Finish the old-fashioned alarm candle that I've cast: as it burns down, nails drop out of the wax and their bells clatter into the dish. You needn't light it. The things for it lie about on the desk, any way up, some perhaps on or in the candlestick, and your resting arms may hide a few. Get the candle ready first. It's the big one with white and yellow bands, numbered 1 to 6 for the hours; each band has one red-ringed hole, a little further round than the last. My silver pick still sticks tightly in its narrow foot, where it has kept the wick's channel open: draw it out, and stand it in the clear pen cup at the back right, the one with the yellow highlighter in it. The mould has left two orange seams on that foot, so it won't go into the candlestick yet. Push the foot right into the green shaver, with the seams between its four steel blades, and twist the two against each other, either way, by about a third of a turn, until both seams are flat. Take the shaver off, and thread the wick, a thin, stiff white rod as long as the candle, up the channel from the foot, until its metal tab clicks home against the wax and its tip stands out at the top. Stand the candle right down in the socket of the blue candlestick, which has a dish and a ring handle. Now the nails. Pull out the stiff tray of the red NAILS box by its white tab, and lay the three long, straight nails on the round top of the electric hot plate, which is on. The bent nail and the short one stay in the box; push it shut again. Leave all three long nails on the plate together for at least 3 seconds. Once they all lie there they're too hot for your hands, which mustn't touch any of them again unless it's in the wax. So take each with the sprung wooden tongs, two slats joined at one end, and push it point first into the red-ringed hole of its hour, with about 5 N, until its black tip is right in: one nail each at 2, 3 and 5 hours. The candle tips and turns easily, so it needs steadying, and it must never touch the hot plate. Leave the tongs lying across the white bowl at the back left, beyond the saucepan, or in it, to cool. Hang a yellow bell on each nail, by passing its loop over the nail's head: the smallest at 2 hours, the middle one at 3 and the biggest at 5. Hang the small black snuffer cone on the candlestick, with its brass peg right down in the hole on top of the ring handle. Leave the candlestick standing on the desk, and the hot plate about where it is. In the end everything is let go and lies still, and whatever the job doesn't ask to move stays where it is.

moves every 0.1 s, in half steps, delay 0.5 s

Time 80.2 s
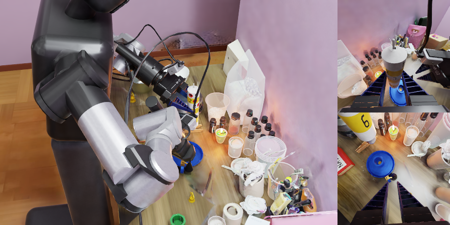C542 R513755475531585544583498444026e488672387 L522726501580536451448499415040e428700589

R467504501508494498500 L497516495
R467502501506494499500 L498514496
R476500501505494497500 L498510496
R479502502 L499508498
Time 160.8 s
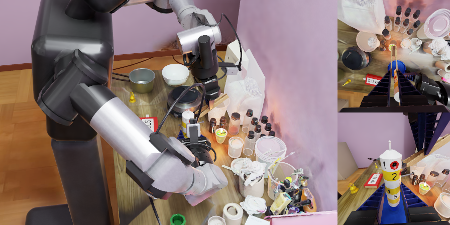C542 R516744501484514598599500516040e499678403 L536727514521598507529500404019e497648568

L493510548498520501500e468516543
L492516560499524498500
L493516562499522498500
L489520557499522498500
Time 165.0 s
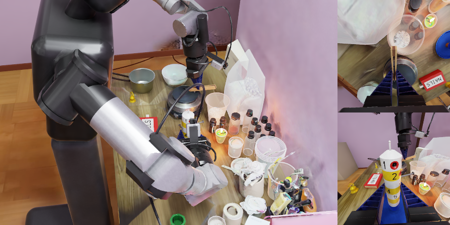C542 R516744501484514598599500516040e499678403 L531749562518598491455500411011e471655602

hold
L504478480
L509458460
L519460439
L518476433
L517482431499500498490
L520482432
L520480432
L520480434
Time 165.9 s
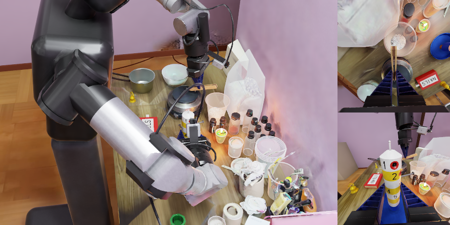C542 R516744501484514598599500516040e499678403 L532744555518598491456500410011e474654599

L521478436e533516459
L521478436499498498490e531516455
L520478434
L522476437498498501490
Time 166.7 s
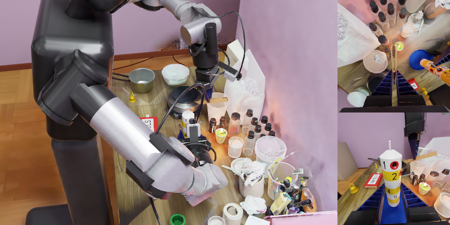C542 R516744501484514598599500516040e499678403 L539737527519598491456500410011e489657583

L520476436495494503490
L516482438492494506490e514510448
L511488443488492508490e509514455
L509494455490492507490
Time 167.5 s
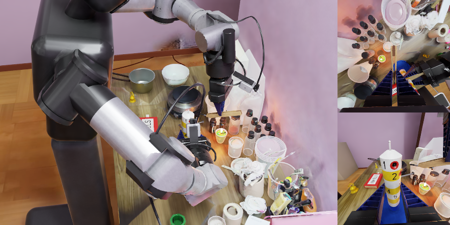C542 R516744501484514598599500516040e499678403 L545729500513598484462490408011e498657561

L490498489495498503490
L487500488
L491498491496498502490
L492498493
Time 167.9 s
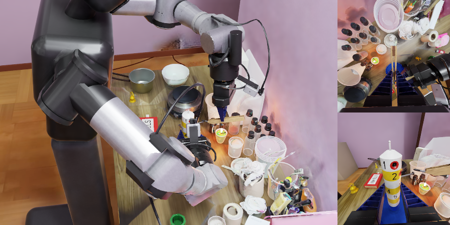C542 R516744501484514598599500516040e499678403 L546729494511597481465485407011e499658557

L492498493496498502490
L492498493495498503490
L495498494
hold
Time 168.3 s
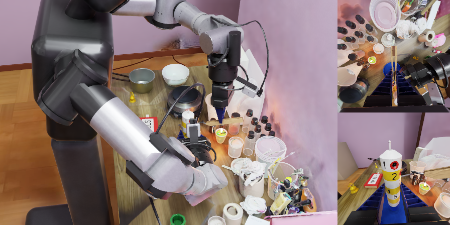C542 R516744501484514598599500516040e499678403 L544728492510597478466483407011e499659557

hold
hold
hold
L496500500
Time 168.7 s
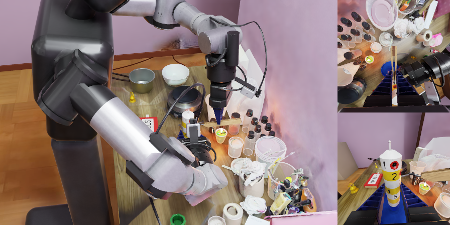C542 R516744501484514598599500516040e499678403 L542728491509597476468480407011e499659557

L490502503
L487504502500504500490
L494504501
L495502503
L492502506
L490502507
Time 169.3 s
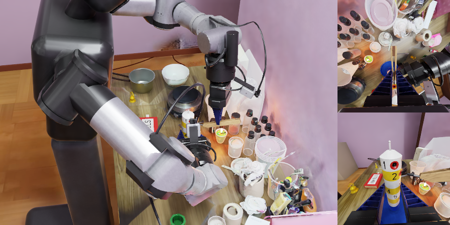C542 R516744501484514598599500516040e499678403 L541728491509597476468480408011e499660558

L494502505
L493502504
L490502507
L488502508
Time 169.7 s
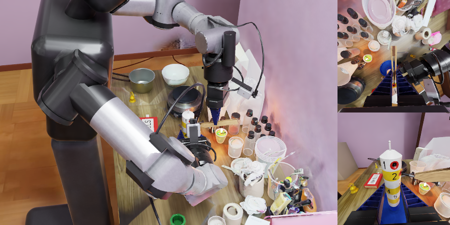C542 R516744501484514598599500516040e499678403 L539729491508597475466479408011e498660559

L491502504
L491502504
L489500505
L493500504
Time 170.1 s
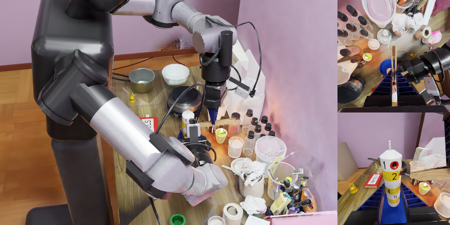C542 R516744501484514598599500516040e499678403 L538729492508597475466479408011e498660561

L493500504
L487502506
L489502505
R504500498 L493502504
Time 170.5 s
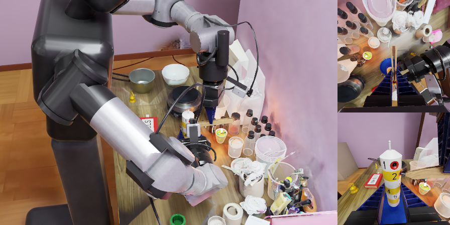C542 R516744501484514598599500516040e499678403 L536729492508597475466479408011e497661563

R505500497 L500500500500500500490
R505500497
R504500498
hold
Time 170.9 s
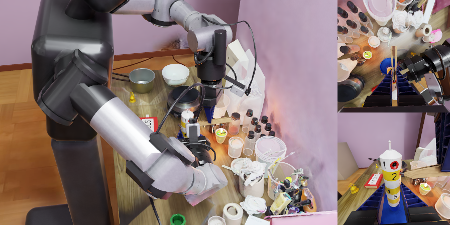C542 R515744501483514598599500517040e499678403 L535729493509596475466479408011e497661564

hold
L498502501501500502514
L498502501501500502506
hold
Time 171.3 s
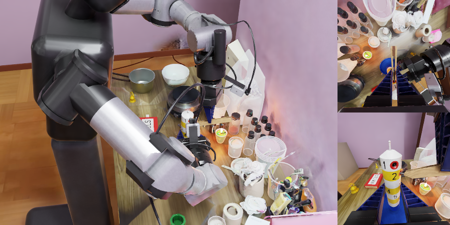C542 R516744501483514598599500517040e499678403 L535728493510596475466479408011e497661564

hold
hold
hold
hold
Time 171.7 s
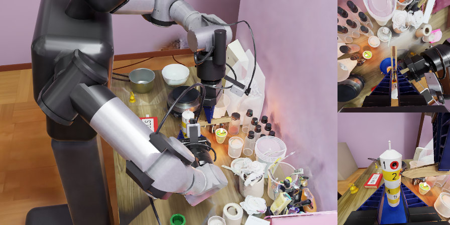C542 R516744501484514598599500516040e499678403 L535729493509596475467479408021e497661564

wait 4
L508482503
L518464504
R500500500500500500525 L514474533496494500500
R500500500500500500525 L502496562493490504500
R500500500500500500521 L497508548494494505500
R500500500500500500505 L497506542493494504500
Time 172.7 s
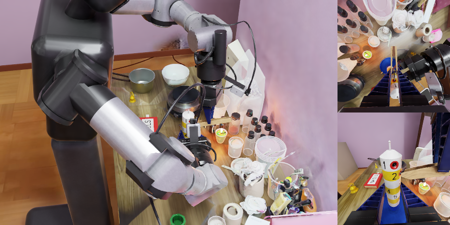C542 R516744501484514598599500516040e499678403 L535728493508597475466479408019e497660565

L493508557493490504500
L496510549495492503500
L493508544495494503495e472518539
L491508558492492502505
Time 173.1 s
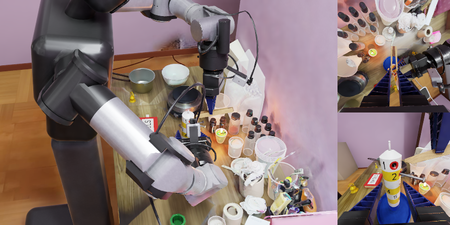C542 R516744501484514598599500516063e499678403 L537725501507596473470476408019e494659572

L493510548495492503500
R505496470 L491508540496492502500
R511492441 L490508547494492501500
R514498435 L491510549496492500500
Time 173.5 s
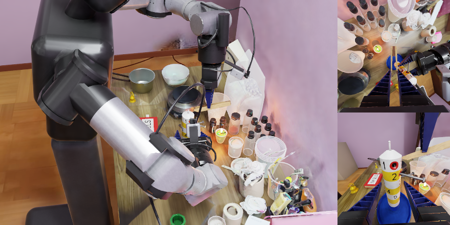C542 R516744501484514598599500516064e499678402 L535727511506595469476471407018e490661580

R506504450493512504500 L488510551496490502500
R500508455486522507500 L484510562494490501500
R495502471489516505500 L490510547497492499500
R492502488489516505500 L488510544498490501500
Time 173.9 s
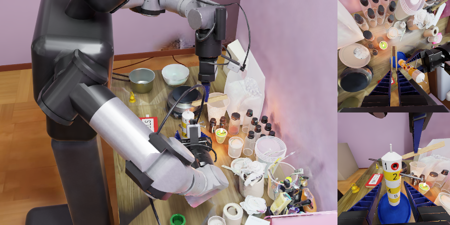C542 R517743494484513598599500517064e497675399 L533729523507594465482467407016e482663590

R493508490483524506500 L486510556497488499500
R489506492487518506500 L488510548500492500500
R490504494488516508500 L486510543500492500500e466508522
R495508489482524509500 L481512556500488500500e454504528
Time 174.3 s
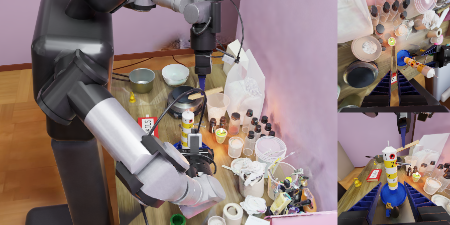C542 R518744486493520598600503506064e494671392 L531731533508593464488465407016e475663597

R492504493487518506500 L484512548500490500500
R490502494487516509500 L486510543502490499500
R497508486479522511500 L481512556504486500500
R495502494486514507500 L485512546503490501500
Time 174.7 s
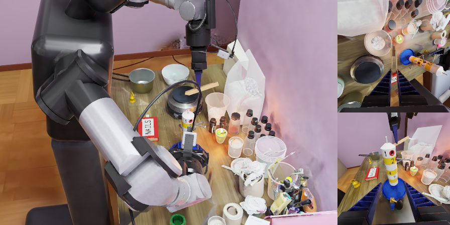C542 R517746484506531595599508491064e490666386 L528733542511592463494463407016e468662602

R493502495486514507500 L487512545504490500500
R497508486479522511500 L485514559506486499500
R494502492487514509500 L486510547504490500500
R498500492487514509500 L485510546505490502500
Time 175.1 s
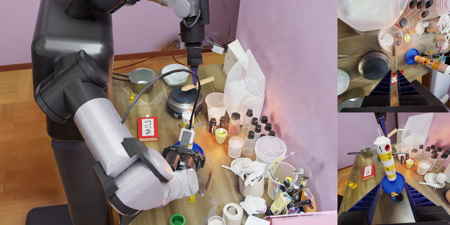C542 R516748482518544588596511474064e485664381 L524736553513593466502465406016e461662606

R501510484478520513500 L484514557507486501500
R497500495485514510500 L487512545507488501500
R498500492485512510500 L487512545508488503500
R500508482478516513500 L485514559511486504500
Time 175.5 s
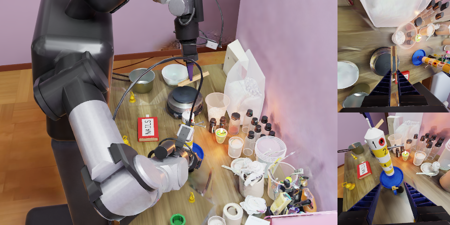C542 R515749481524554580592514463064e479664378 L521738563515594470509468406016e455659610

R500502491485510510500 L487512549508488503500e480500505
R504500494485510510474 L486514547508488503500e482502505
R504508482477516516474 L483516560511484504500
R504500491485510510485 L488512548511488504500
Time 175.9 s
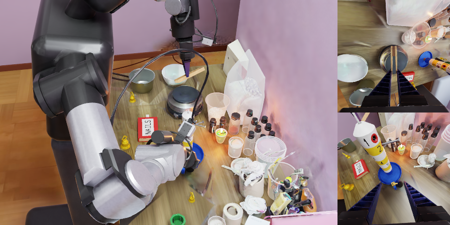C542 R515751477528568568586515450064e477666377 L518741572516596475517473405016e450657611

R508502489485510510500 L488512548511488504500
R505508479477514516500 L486516561513484507500
R507504487483510511500 L487514549510488506500
R508506485484510513500 L488512548512488505500
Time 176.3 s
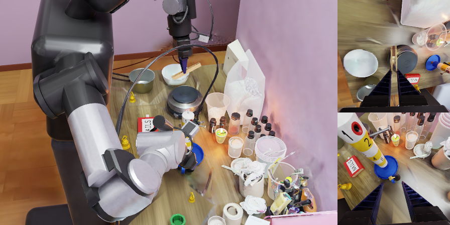C542 R515753474526580554578515440040e480668380 L515744584516597484527480406016e447656612

R507512474478514518500 L487516563514484506500
R511508481483510511500 L488512548509490504500
R510510479482510513500 L492520542509490504500
R508516467475514522500 L490534552513486507500
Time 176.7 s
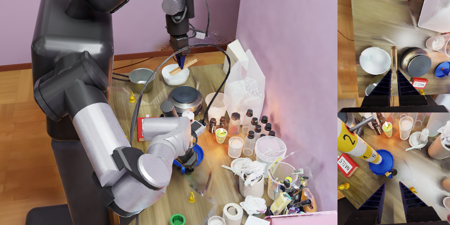C542 R515753471523588542573513433039e486669384 L513747593513599492536488408016e446655613

R517516462473516522500 L490548534507492505500
R517516462475516522500 L496550513
R512510476484510513500 L497532504
R511512477486510512500 L497524504e500524496
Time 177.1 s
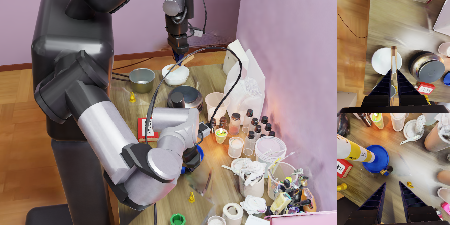C542 R516756467514595528565512425039e492670390 L511750604510600501544497410016e447656612

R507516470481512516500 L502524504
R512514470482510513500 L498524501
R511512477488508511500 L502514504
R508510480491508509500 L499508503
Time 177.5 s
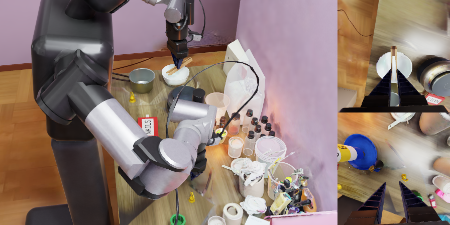C542 R518758461502599511556508418039e499671397 L509758608507600504547500412016e448661611

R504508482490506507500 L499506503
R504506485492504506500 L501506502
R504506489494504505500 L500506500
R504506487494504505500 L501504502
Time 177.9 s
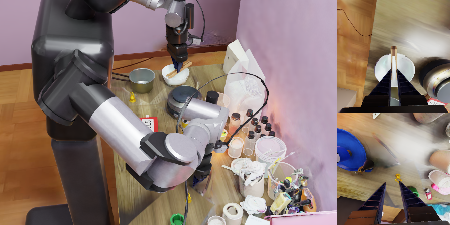C542 R519761455492600500550504413039e502672402 L510762608507600504547500412016e448664610

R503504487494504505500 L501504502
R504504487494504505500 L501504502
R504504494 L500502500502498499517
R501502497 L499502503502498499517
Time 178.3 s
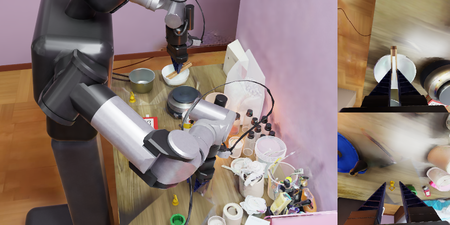C542 R520763453488599495547502412039e503673405 L510763608507600504547500412016e448665610

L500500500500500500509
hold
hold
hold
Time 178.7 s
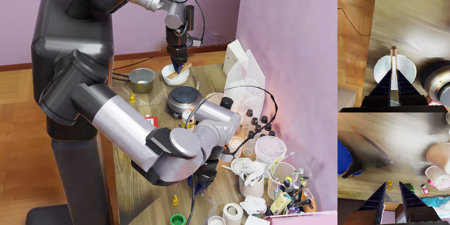C542 R521764451484598493545500411039e504673407 L510764608507600505548501412024e448665610

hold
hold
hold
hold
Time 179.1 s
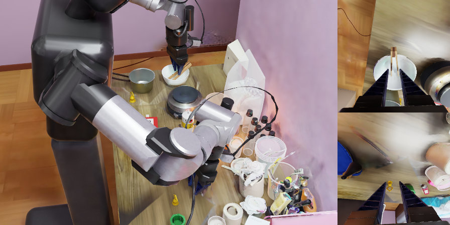C542 R521764451484598492545500411039e503673406 L510764608507600505548501412033e448665610

R479500495500504500500
R462500490500506500500
R457502490500504500500
R476502496
R481502498
R479502495502502499500
R478502496500504500500
R482502496
R485502496
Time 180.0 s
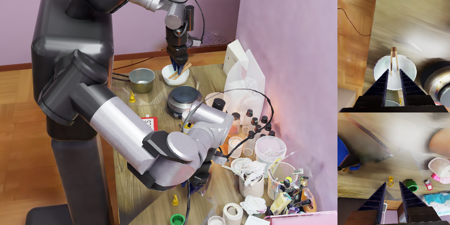C542 R514763449484598493542500409039e502673403 L510764608507600505548501412033e448665610

R487502496
R487502497500502500500
R487502497
R487502497
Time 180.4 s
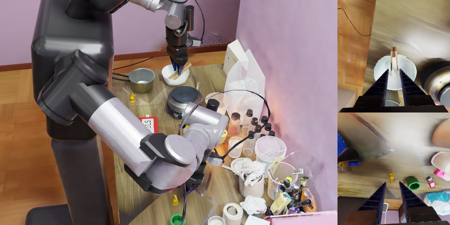C542 R510763449484599493540500408039e500673401 L510764608507600505548501412033e448665610

R493502499
hold
hold
hold
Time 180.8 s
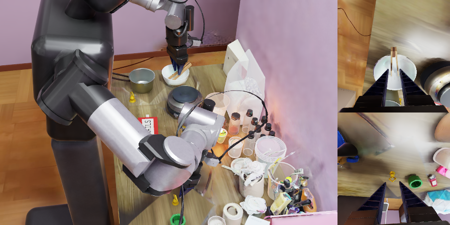C542 R508764448484598493539500408039e500673400 L510764608507600505548501412033e448665610

R499516498502498499500
R496526497
R493526495499496503500
R496516497
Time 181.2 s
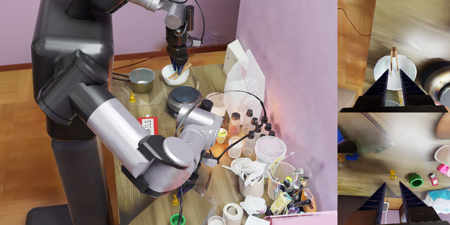C542 R507764448484598493539500408039e499674399 L510764608507600505548501412033e448665610

R499514498
R497514499
R496514500
R497512499
R499512498
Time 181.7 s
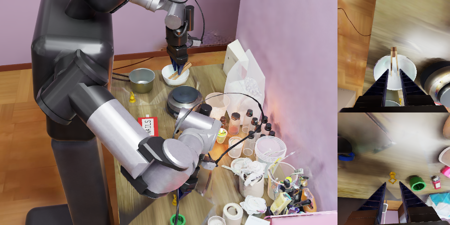C542 R506768448484598493541500409039e498675400 L510764608507600505548501412033e448665610

R499512498
R497510499
R498506501500500500462
R500502500500500500462
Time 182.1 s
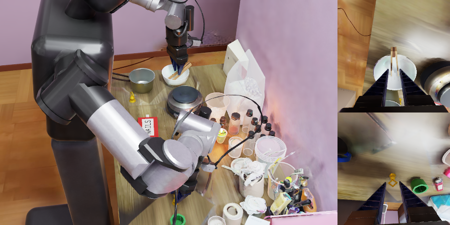C542 R506770448484598493541500409039e498676400 L510764608507600505548501412033e448665610

R500500500500500500475
R500502500500500500475
R500502500500500500475
hold
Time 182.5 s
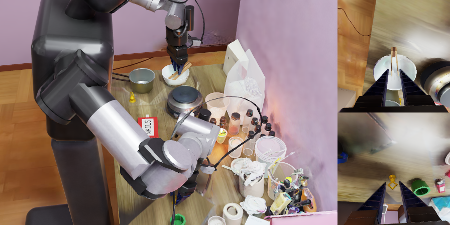C542 R506772447484598493541500409026e498677400 L510764608507600505548501412033e448665610

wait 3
R503468505500502500490 L498462501
R507436510500504500490 L497424499
R529438530501512497490 L482434482496496502500
R537456546501522497490 L459462463494492505500
R539464550501524497490 L446478460493492508500
R539466547499524498490 L449480461494492505500
R539466547499524498490 L445484458495492507500
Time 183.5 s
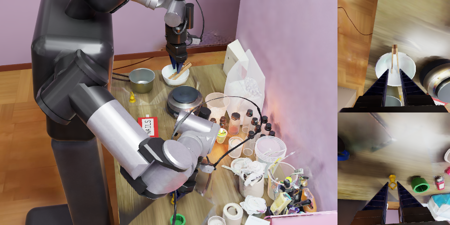C542 R506766448483598493540500408026e499676401 L509756608507600505549501413033e447661611

R540466549499524498490 L444486455495494507500
R526478529502514499490 L466490472
R524478530502514499490 L466492472497496504500
R531472538500522500490 L454490463496492506500e481486503
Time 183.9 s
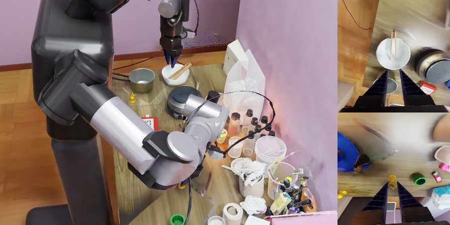C542 R512758457483598495524499403026e503673405 L500750601502600501555499417033e442653613

R539466550499524498490 L444490455496494509500e480484501
R526478529499514498490 L464494473498496505500
R524478530500514500490 L463498471497496504500
R531472538500522500490e520476535 L452500462496494506500
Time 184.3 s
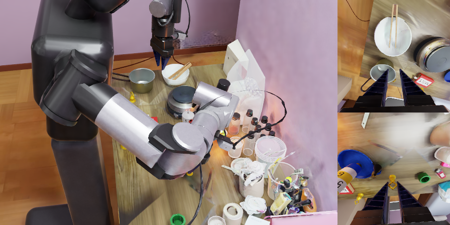C542 R518754465483598497510499400026e507672412 L490748594498600499559500419033e439648614

R539464550502524499490e522470540 L442500455497494508500
R525478528499514498490 L464500473
R523478529499514498490 L463512476496498504500
R531472540498520501490 L453524470496496506500
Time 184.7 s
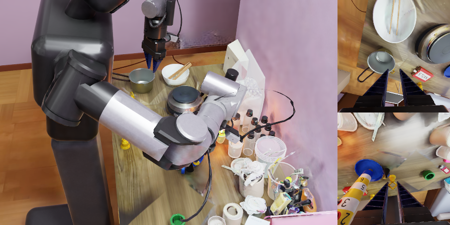C542 R524749472483598499496498400026e510670418 L481746587494600496563501422033e436645615

R535466547500522500490 L444526465497496508500
R523478529499516498490 L464516473496498504500
R507486519500508500490 L484524490
R498488519500506500490e506480508 L491532500496498500500
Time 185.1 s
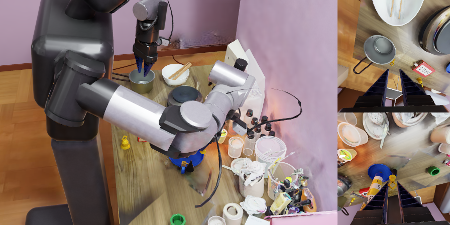C542 R529744480483599501482498402026e513667425 L473747580490599494566502425033e434643615

R498488519502506499490e505478506 L491532500
R501492511499504498490 L495528503
R498494510 L496522500
R498494510500502500490 L496518500497498499500
